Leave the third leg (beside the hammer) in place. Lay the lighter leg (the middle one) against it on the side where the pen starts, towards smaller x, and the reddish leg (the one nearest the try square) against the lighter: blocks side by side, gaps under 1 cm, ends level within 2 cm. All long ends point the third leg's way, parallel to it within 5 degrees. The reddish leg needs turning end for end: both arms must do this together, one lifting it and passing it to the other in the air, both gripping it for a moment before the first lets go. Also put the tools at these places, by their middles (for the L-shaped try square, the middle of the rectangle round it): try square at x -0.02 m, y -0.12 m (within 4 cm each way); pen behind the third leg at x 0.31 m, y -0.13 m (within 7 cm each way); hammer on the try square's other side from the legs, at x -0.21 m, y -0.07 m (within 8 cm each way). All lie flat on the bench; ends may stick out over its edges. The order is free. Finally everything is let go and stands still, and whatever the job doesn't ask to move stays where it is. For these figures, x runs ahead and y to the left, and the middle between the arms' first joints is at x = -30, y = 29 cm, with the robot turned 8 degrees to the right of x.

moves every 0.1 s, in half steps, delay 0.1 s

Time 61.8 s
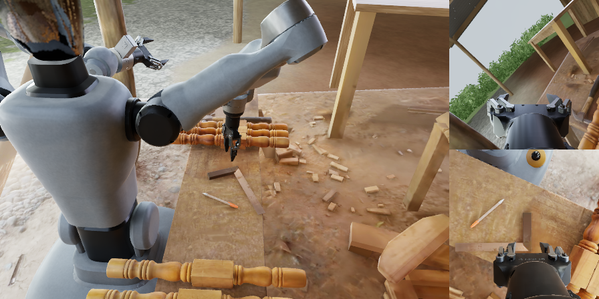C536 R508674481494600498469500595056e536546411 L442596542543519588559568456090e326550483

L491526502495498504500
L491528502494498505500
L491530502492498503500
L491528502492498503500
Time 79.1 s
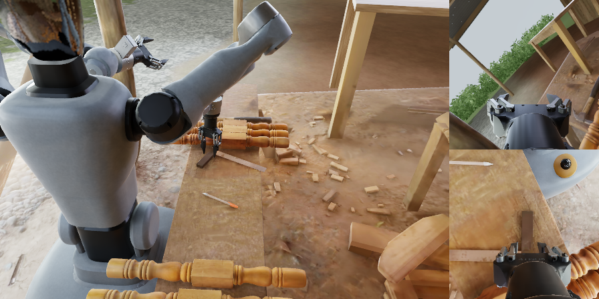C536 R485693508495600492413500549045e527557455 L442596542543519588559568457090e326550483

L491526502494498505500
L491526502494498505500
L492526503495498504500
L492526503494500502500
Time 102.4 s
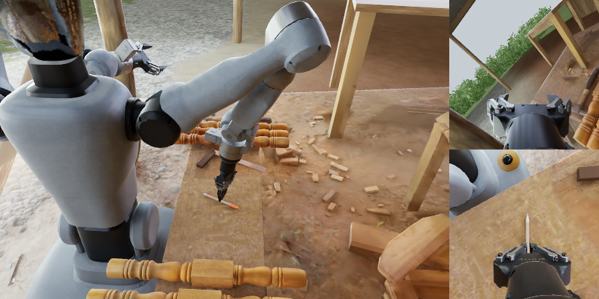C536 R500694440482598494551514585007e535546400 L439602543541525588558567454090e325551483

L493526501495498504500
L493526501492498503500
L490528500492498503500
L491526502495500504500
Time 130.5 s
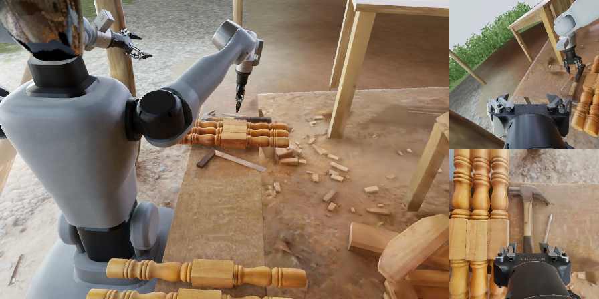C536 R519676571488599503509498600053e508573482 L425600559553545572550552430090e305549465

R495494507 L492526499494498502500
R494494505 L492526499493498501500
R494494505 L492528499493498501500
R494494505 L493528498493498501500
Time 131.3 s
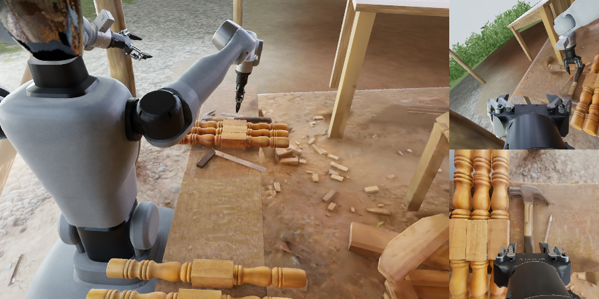C536 R518676571488599503508498600053e508573482 L425600559553545572550552431090e305548465

R495492507 L493526498493498501500
R494494505 L492526496493500501500
R494494505 L492526496493500501500
R494494505 L492528499493498501500
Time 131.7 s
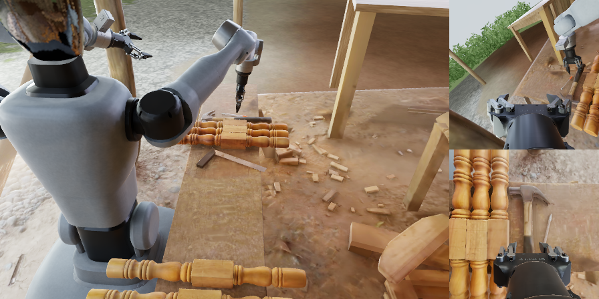C536 R519676571488599503508498600053e508573482 L425600559553545572550552431090e305548465

R495494507 L493528498492498503500
R495494507 L492528496492498503500
R495494507 L490526497493498501500
R494496505 L492526499493498501500
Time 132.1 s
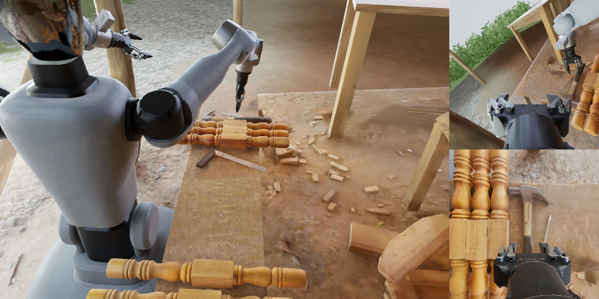C536 R518676571488599504508497600053e508573482 L425600559553545572550552431090e305548465

R495496504 L492528499493498501500
R495496504 L493528498493498501500
R495496504 L492528496493498501500
R497494505 L492528496491498502500
R497494505 L492528496491500502500
R497496505 L493526498494500502500
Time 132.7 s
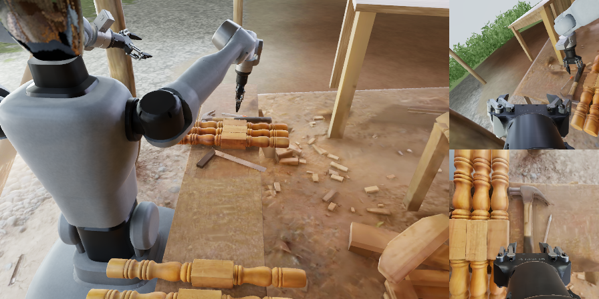C536 R518676571488599504508497600053e507573482 L425600559553545571549552430090e305548465

R497496505 L492524499494498502500
R497496505 L492526499493498501500
R495496504 L492528499493498501500
R495498504 L492528499493498501500
R495498504 L490528497493498501500
R495498504 L490528497493498501500
R495498504 L490528497491498502500
R495498504 L492528496492498503500
R497498502 L492528499494498502500
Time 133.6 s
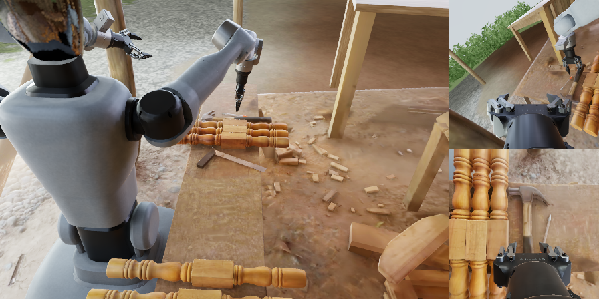C536 R518676571488599504508497600053e507573482 L425600559553545572550552431090e305549465

L492526499493498501500
L492528496493498501500
L492528496491498502500
R497526502 L492528496491500502500
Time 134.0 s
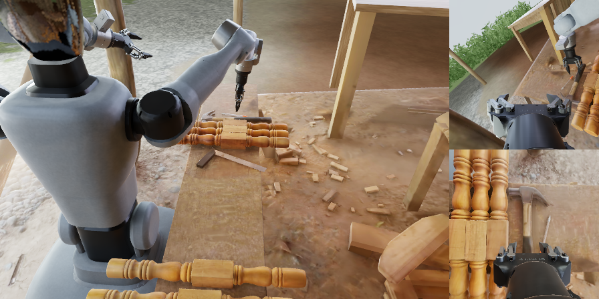C536 R518676571488599504508497600053e507574482 L425600559553545572550552431090e305548465

R494550505501498502500 L493526498493500501500
R494542499 L490524500494498502500
R496536498 L490526500494498502500
R495534504 L490526500493498501500
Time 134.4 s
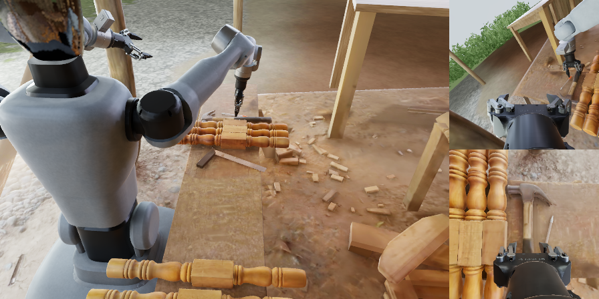C536 R517683572487599505507496600053e507578483 L425600559553545572549552430090e305548465

R494540499501498502500 L492528499493498501500
R496532501 L492528499493498501500
R499524498 L492528499493498501500
R500520500 L490528497493498501500
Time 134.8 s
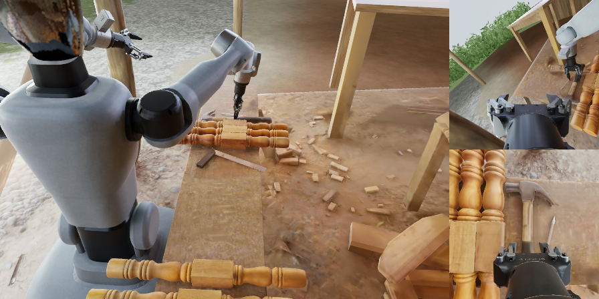C536 R516689573487599505506496600053e506581484 L425600559553545572549552430090e305549465

R498518501 L490528497491498502500
R498516501 L490528497491498502500
R498514501 L492526499494498502500
R498512501 L492526499494498502500
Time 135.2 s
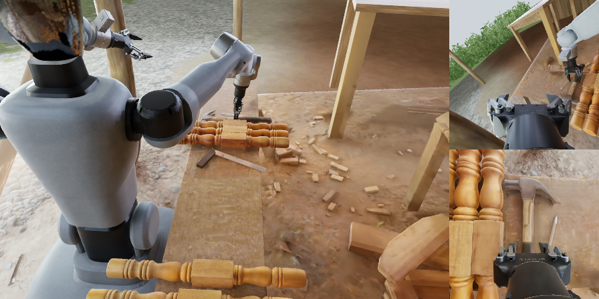C536 R516692573487599505506496600053e506583485 L425600559553545572550552431090e305549465

R497512500 L492526499494498502500
R499510498 L492526496493498501500
R499506498500500500460 L492528496493498501500
R499504498499500498460 L492528496491498502500
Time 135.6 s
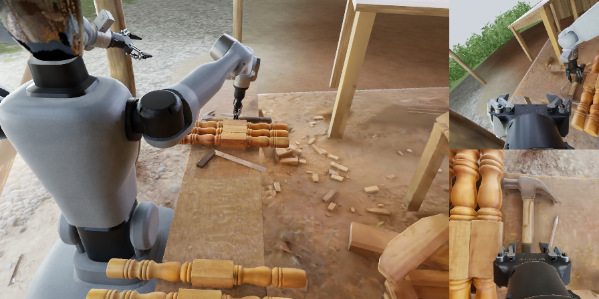C536 R516694573487599505506495600042e506584485 L425600559553545572550552431090e305548465

R500502500499500498460 L493528498491498502500
R502502499500500500471 L493526498494498502500
R500502497500500500471 L492524499494498502500
R500502497500500500471 L492526496493500501500
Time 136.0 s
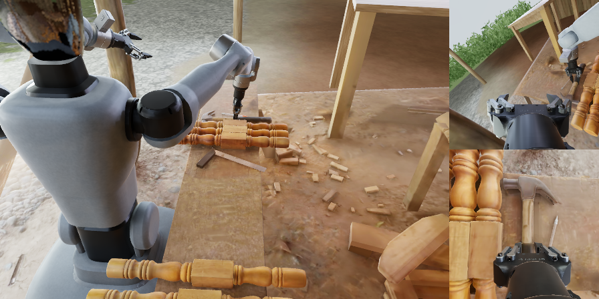C536 R516694573487599506506495600030e505584485 L425600559553545572550552431090e305548465

L492526496493500501500
R503502498 L492526499493498501500
R503502498 L493528498493498501500
L493528498493498501500
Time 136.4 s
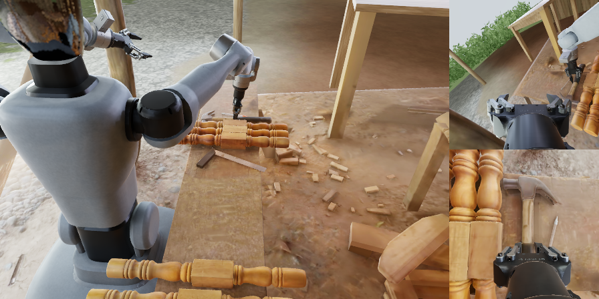C536 R515694573487599506506495600030e505584485 L425600559553545572550552431090e305548465

R503502498 L492528496492498503500
R503502498 L492528496492498503500
L493526498493500501500
L493526498493500501500
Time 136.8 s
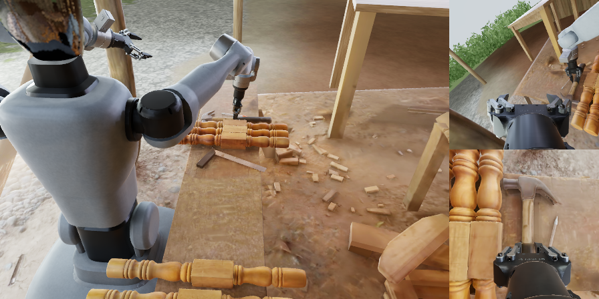C536 R515694573487599506506495600030e505584485 L425600559553545572549552431090e305548465

L490528497493498501500
L490528497493498501500
L490528497491498502500
L492528496491498502500
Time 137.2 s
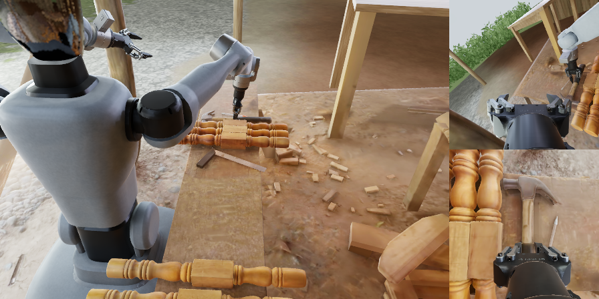C536 R515694573487599506506495600030e505584485 L425600559553545572550552431090e305548465

L492528499494498502500
L492526499494498502500
L493528498493498501500
L492528496491498502500
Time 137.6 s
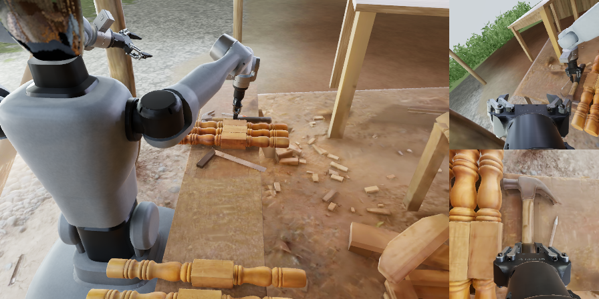C536 R515694573487599506506495600030e505584485 L425600559553545572550552431090e305548465

L493528495491500502500
L493528498493500501500
L492526499494498502500
L490526500494498502500
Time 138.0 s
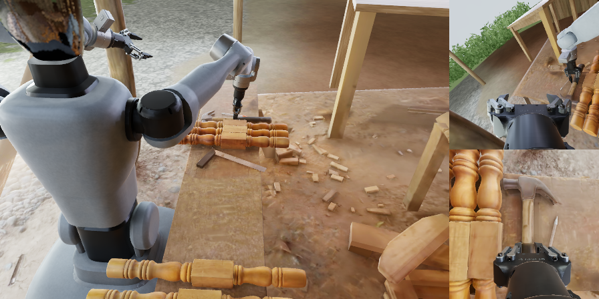C536 R515694573487599506506495600030e505584485 L425600559553545572549552431090e305548465

L492528499493498501500
L490528497493498501500
L490528497491498502500
L490528497491498502500
L492526499493498501500
L492526499494498502500
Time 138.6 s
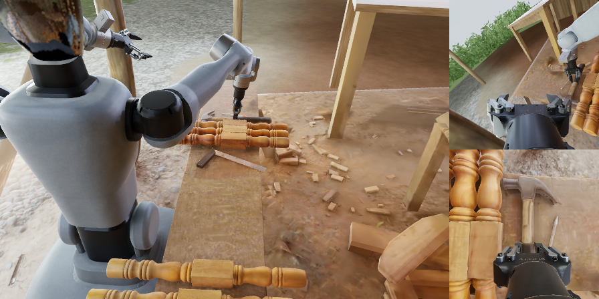C536 R515694573487599506506495600030e505584485 L425600559553545572550552431090e305549465

L492526499494498502500
L493528498493498501500
L492528496493498501500
L492528496491498502500
R501496514 L492528496491498502500
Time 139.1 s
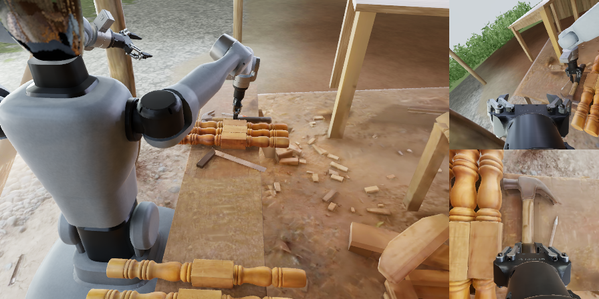C536 R515694573487599506506495600030e505585486 L425600559553545572550552431090e305548465

R502492532 L493526498494500502500
R500466528 L493526498494500502500
R494440518 L492526499493498501500
R494414502 L492526499493498501500
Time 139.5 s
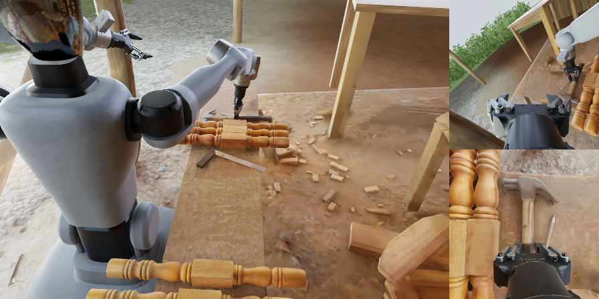C536 R516691575487599503506498600030e504585486 L425600559553545572549553431090e305548465

R499406493 L492526499493498501500
R501416479503498500490 L490526497493498501500
R499424470 L490526497493498501500
R498442458502496503490 L492528499491498502500
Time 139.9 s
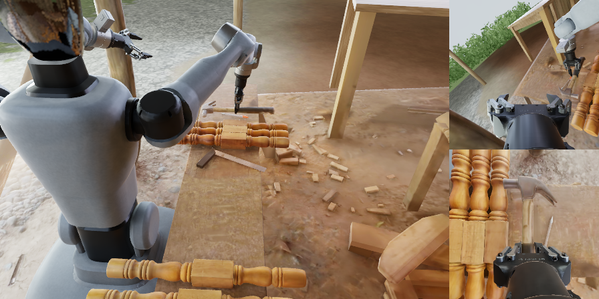C536 R517677569487599503506498600030e509572480 L425600559553545572550552431090e305548465

R501454450 L493528498491498502500
R502468442 L493526498494498502500
R500472439501496502490 L490526497494498502500
R499474437502494503490 L492528496493498501500
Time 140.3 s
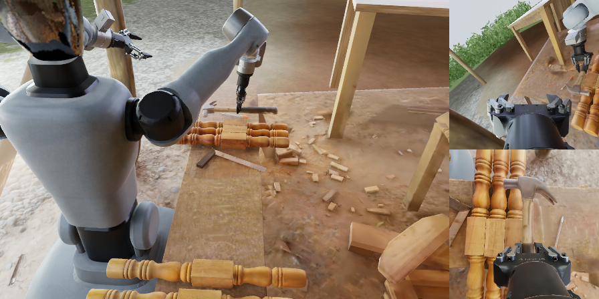C536 R518673556486599502504498600030e517562470 L425600559553545572550552431090e305548465

R500478439 L492526496493500501500
R498482463 L492526496493500501500
R496482463e531486455 L493528498491498502500
R499480450503496500490e538486442 L493528498491498502500
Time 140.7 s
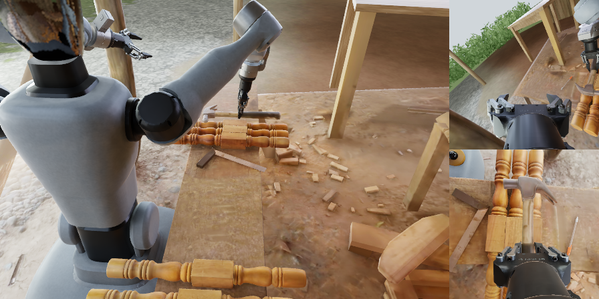C536 R520672545486599502503498600030e524557460 L425600559553545572550552430090e305549465

R494482457 L492526499494498502500
R492482458502496503490 L492524499494498502500
R496482447 L490526497493498501500
R499486447 L492526496493498501500
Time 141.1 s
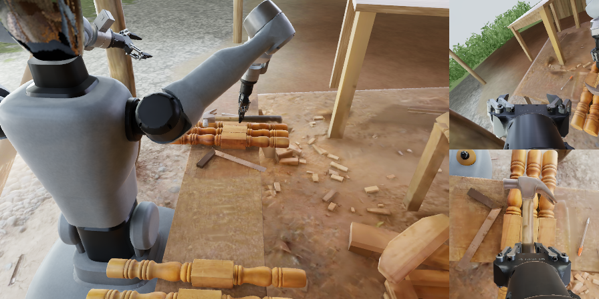C536 R520671532485599502501499600030e530555449 L425600559553545572550552431090e305548465

R494486448504496502490 L492526496493498501500
R494486444504494502490 L493528498493500501500
R493488447 L493526498493500501500
R490490446e530512432 L490528497491498502500
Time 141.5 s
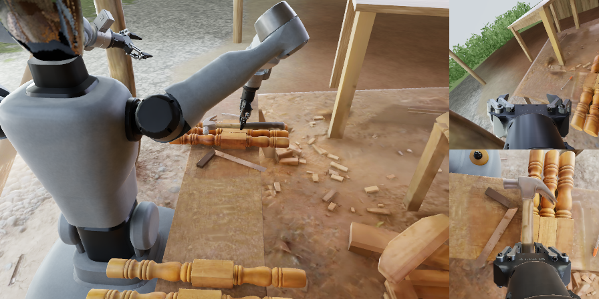C536 R520671520484599501499499600030e536555436 L425600559554545572549552430090e305548465

R489490442503496500490e531518424 L490528497492498503500
R485490443502496503490 L492526499494498502500
R485490446504496502490 L492526499493498501500
R487492442504496499490 L492526499493498501500
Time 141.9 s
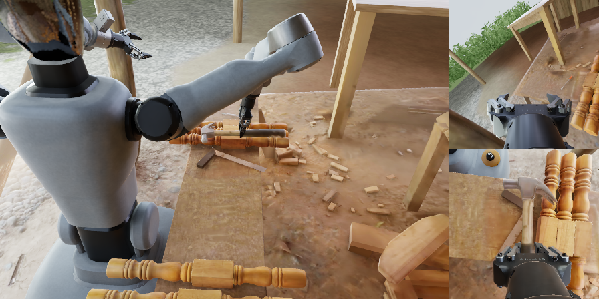C536 R519672507484599501497498600030e541558423 L425600559553545572550552431090e305548465

R485494446 L493526498493498501500
R483496447504496502490 L493528498493498501500
R485498443 L492528496493498501500
R483496450503496500490 L492528496491498502500
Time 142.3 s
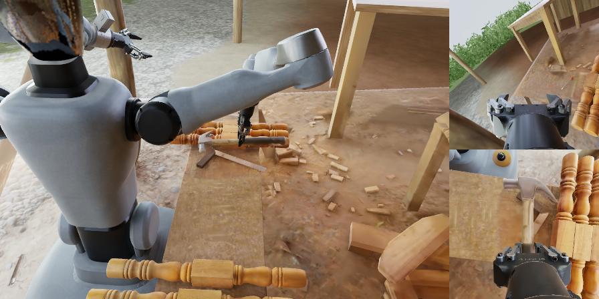C536 R517673493483599501495498600030e544561410 L425600559553545572550552431090e305549465

R483496452e497496448 L492528496491500502500
R483500447504496499490e487478449 L493526498494500502500
R484500451 L492524499494498502500
R487500449503498498490 L492526499493498501500
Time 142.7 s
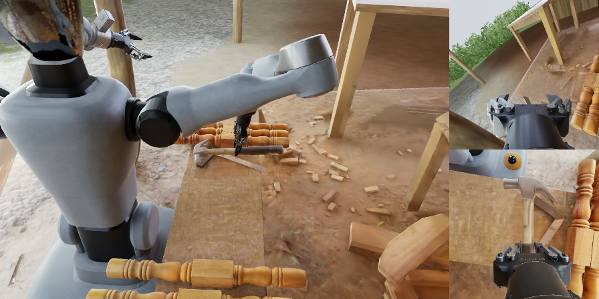C536 R513675482483599501492498600030e542559401 L425600559553545572549552430090e305549465

R486502444502496496490 L492526499493498501500
R486504444 L492526499493498501500
R486506447503498498490 L492526499493498501500
R487508442503498498490 L492526499493498501500
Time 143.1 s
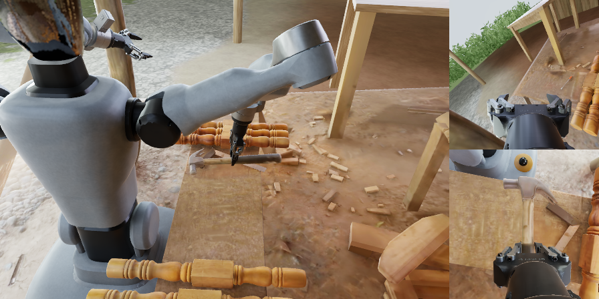C536 R510677471485599502491496599030e538552395 L425600559553545572549552430090e305549465

R485506443 L492526499494498502500
R485510446502496499490 L493520498
R485516443503496498490 L496512498
R485514443 L496512498
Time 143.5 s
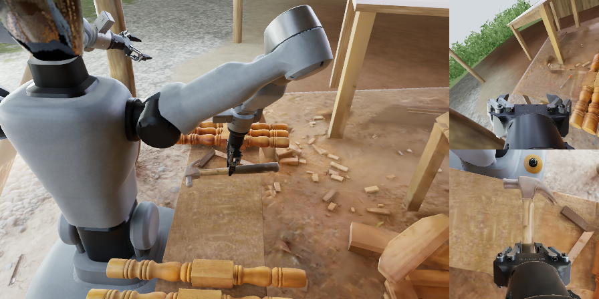C536 R507680459486599502488496599030e533546391 L425602559553546571550551430090e305549466

R489522460 L496512498
R495530478502498499490 L496512498
R495532484 L498510497
R494520489 L498510497
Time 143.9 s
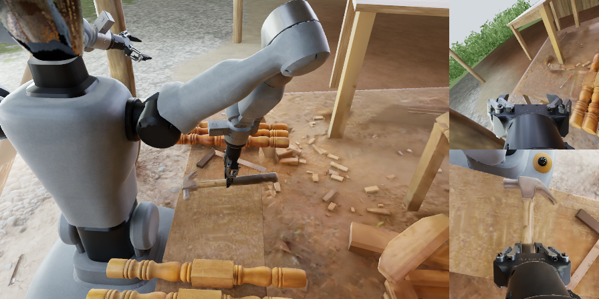C536 R505686453486599502487496599030e532545391 L424602559552546571550551430090e305549466

R498516497 L499508498
R501516502 L499508498
R500516503 L499508498
R502512503 L499508498
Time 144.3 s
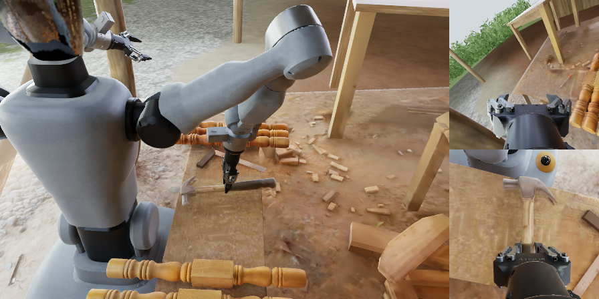C536 R504690451486599502487496599030e534547393 L424602559552547571550551430090e305549466

R502510506 L499508498
R504510505 L499506498
R502510506
R504508505
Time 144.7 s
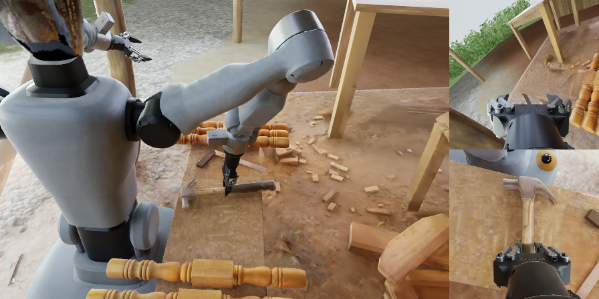C536 R504693451486599502487497599030e536549394 L424603559552547571550551430090e305549466

R502502506
R504498505
R502498506
R502498506
R502498506
R503496508
R503496508
R502496506
R502496506
R502496506
R502496506502500499521
R502496506502500499521
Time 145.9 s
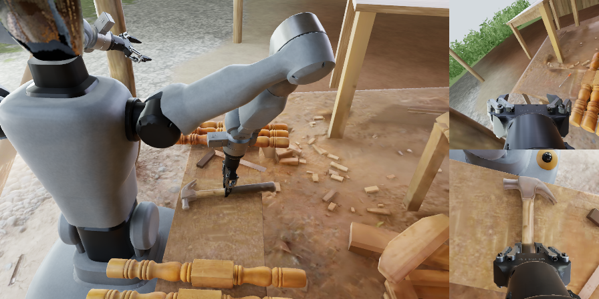C536 R504693452486599502487496599031e537550395 L424603559552547571550551430090e305549466

R502496503502500499518
R503498500502500499506
hold
hold
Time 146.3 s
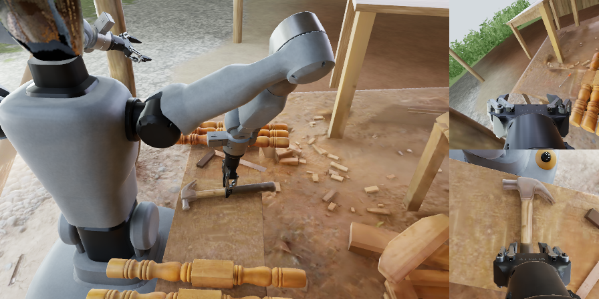C536 R504693452486599503487495599050e536549394 L424603559552547571550551430090e305549466

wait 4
R500476500
R500452500
R504426512503500500500
R506410523506498501500
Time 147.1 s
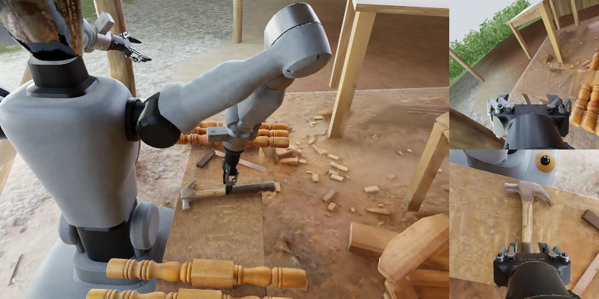C536 R504685452485599502487496599050e530543390 L424603559552547571550551430090e305549466

R514406537510498503500
R516410546514498504500
R523412551517500505500
R520414551517500505500
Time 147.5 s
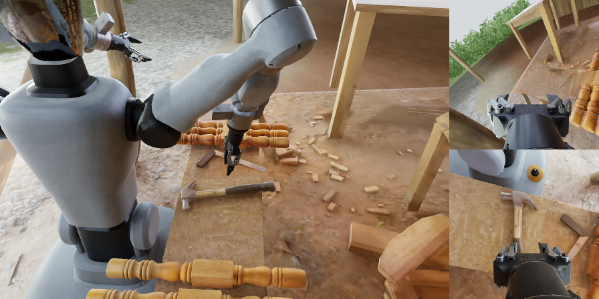C536 R506667459481598509487488598050e521536380 L424603559552547571550551430090e305549466

R519430543512500503500e468486472
R515446534510500500500e476488483
R511472517
R505488506
